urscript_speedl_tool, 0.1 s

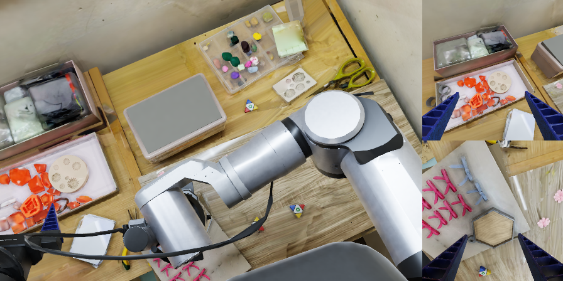R -37 917 36, 0 100 0, -15 0 99, 82. L -337 787 52, -5 60 80, 100 -1 7, 103. Camera 957, 0 97 22, 100 0 0

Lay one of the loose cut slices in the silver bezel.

speedl(in_tool([-0.186, 0.019, -0.056, 0.05, -0.04, 0.75]), a=5) # right
rq_move(69) # right
speedl(in_tool([0.000, 0.000, 0.000, 0.00, 0.00, 0.00]), a=5) # left
rq_move(0) # left
